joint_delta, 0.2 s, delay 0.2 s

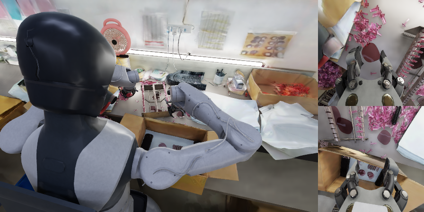R joints 28 -26 -16 -115 5 32 69, 434 -252 255, 34 8 -94, 31 -95 3, 73. L joints 141 104 -109 -64 -127 48 -6, 578 120 215, 36 30 -88, 60 -80 -3, 50. Camera -181 -279 935, 68 15 -71, 22 -98 0

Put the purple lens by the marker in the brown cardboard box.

R488436486582533652455501 L499501501500499499499459
